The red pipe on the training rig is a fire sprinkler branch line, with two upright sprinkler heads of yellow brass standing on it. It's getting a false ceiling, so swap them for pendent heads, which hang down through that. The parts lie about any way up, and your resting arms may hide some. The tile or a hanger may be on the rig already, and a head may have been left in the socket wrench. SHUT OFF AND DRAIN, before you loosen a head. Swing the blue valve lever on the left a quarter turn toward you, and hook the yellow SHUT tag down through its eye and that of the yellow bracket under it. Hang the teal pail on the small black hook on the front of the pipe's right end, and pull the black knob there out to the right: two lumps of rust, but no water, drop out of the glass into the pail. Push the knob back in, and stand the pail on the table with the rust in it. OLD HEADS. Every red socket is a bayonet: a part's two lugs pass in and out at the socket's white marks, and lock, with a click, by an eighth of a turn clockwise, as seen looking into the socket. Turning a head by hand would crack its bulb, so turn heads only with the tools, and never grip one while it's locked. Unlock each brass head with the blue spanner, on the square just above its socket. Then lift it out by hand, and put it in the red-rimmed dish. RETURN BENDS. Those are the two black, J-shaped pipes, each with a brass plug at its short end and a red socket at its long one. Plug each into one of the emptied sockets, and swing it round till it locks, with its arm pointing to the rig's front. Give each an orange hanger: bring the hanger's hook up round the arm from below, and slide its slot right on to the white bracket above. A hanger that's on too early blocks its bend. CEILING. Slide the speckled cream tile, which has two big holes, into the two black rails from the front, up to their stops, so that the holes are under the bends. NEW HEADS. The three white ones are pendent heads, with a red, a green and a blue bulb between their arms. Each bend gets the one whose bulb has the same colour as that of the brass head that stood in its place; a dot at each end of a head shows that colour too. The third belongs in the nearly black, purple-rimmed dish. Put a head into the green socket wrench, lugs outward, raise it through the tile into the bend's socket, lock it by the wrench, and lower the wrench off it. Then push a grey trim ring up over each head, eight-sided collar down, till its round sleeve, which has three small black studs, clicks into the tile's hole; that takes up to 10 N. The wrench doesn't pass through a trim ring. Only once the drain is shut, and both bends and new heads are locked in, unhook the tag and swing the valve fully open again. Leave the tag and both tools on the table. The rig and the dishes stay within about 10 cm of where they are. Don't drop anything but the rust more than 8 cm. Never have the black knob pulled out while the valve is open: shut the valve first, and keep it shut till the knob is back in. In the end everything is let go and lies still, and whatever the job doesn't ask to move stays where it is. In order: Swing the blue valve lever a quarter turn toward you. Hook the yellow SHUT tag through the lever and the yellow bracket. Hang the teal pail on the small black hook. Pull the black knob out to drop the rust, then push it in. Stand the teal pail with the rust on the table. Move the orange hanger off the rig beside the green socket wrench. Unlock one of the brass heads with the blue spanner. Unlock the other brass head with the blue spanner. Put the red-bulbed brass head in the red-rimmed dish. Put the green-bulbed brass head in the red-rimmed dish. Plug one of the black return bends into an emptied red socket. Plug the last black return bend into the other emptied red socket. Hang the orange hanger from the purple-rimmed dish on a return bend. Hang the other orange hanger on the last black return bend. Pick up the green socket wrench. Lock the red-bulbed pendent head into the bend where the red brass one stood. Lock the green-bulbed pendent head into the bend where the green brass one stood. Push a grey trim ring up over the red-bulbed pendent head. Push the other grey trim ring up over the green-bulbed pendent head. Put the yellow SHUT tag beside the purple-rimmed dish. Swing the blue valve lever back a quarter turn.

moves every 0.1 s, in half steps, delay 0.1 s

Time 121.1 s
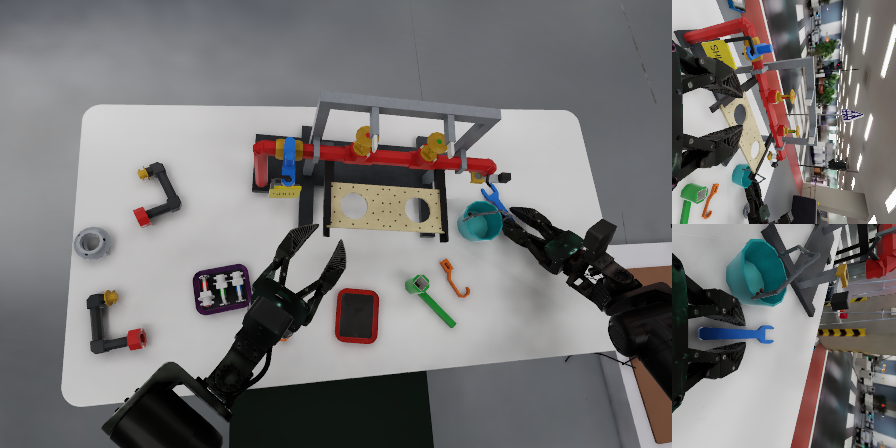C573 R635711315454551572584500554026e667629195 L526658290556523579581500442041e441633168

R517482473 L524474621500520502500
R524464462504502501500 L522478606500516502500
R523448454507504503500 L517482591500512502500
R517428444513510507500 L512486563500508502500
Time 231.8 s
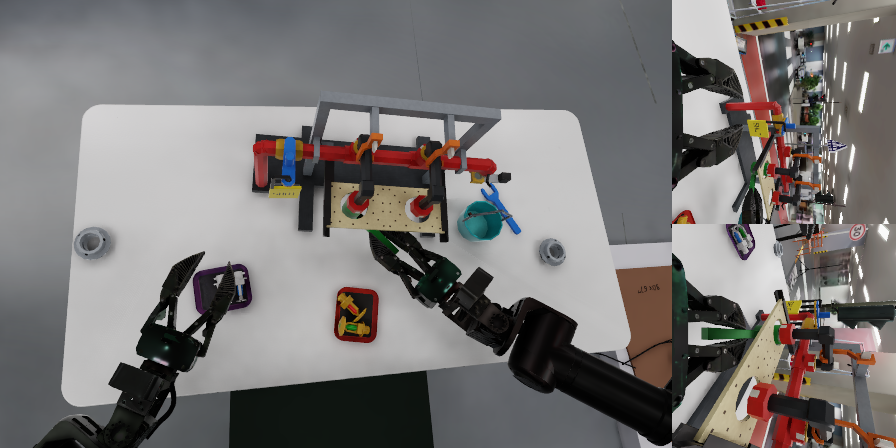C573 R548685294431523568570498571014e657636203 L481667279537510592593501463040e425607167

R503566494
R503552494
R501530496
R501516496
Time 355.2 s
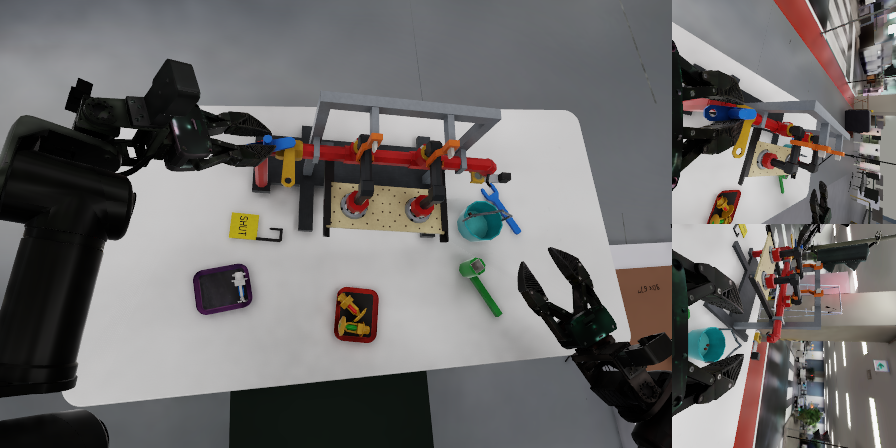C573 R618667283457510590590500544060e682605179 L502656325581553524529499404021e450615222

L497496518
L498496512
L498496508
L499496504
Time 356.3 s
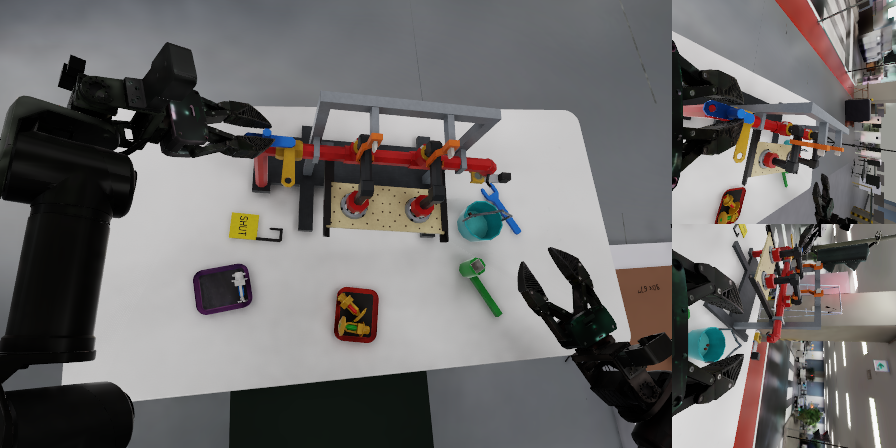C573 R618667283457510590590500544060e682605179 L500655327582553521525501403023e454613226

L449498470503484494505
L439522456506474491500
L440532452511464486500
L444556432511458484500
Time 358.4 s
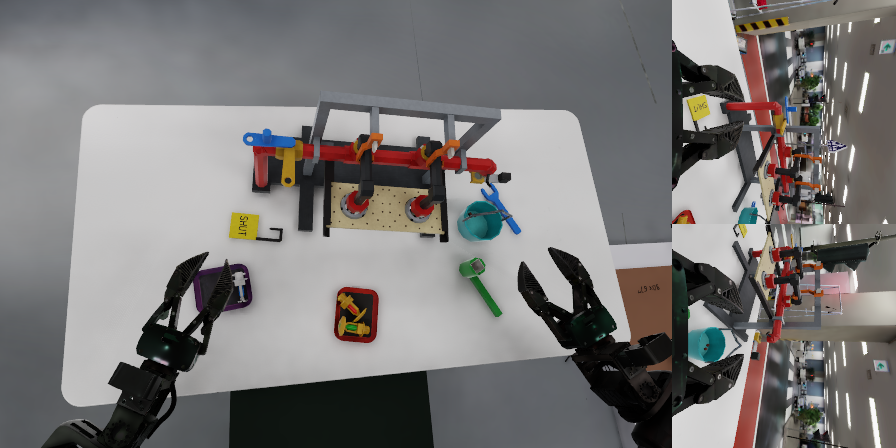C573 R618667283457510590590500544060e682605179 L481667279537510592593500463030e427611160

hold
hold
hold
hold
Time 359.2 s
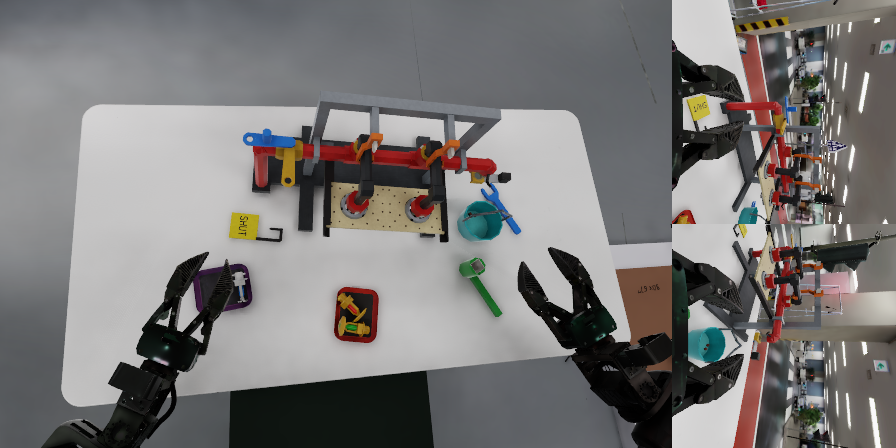C573 R618667283457510590590500544060e682605179 L481667279537511592593500463030e427611160

hold
hold
hold
hold
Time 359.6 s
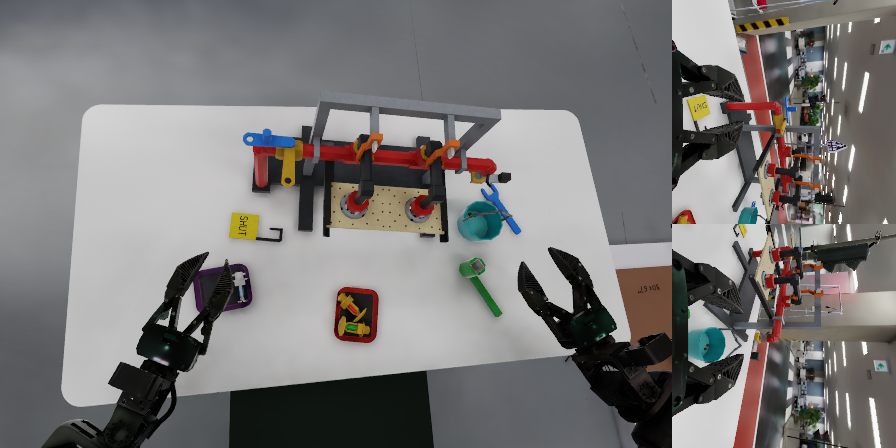C573 R618667283457510590590500544060e682605179 L481667279537511592593500463030e427611160

done
